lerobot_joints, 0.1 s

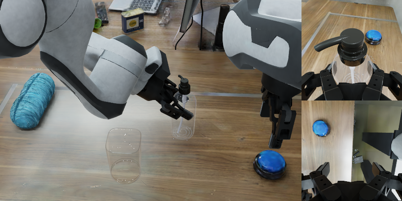R joints 0 -40 0 -155 0 112 44, 318 -250 294, -5 0 -100, -100 -2 5, 85. L joints -2 22 -23 -123 -79 145 81, 534 -90 147, 11 -76 -64, -99 -17 3, 60. Camera -222 -51 828, 75 5 -66, 7 -100 0
{"right_j1.pos": 0.1, "right_j2.pos": -40.2, "right_j3.pos": 0.3, "right_j4.pos": -154.6, "right_j5.pos": 0.0, "right_j6.pos": 111.5, "right_j7.pos": 44.0, "right_grip.pos": 100, "left_j1.pos": -2.4, "left_j2.pos": 21.7, "left_j3.pos": -22.6, "left_j4.pos": -123.1, "left_j5.pos": -79.2, "left_j6.pos": 145.1, "left_j7.pos": 80.6, "left_grip.pos": 71}

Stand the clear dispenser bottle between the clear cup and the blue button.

{"right_j1.pos": 0.1, "right_j2.pos": -40.2, "right_j3.pos": 0.3, "right_j4.pos": -154.6, "right_j5.pos": 0.0, "right_j6.pos": 111.5, "right_j7.pos": 44.0, "right_grip.pos": 100, "left_j1.pos": -4.3, "left_j2.pos": 20.2, "left_j3.pos": -25.4, "left_j4.pos": -126.9, "left_j5.pos": -87.2, "left_j6.pos": 150.1, "left_j7.pos": 86.6, "left_grip.pos": 24}
